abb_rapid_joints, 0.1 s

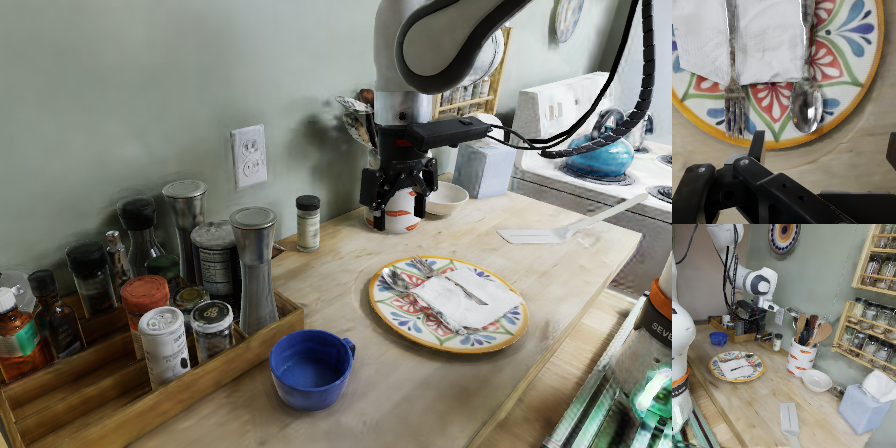R joints 2 -9 15 -144 8 129 19, 397 133 134, -14 3 -99, 16 99 1, 88. Camera 29 666 463, 62 -64 -46, -70 -71 4
MoveAbsJ [1.6,-9.0,15.0,-144.1,7.6,129.3,19.3], vmax, fine, tool0;
g_MoveTo 88.2;

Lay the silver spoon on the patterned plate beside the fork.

Stop;
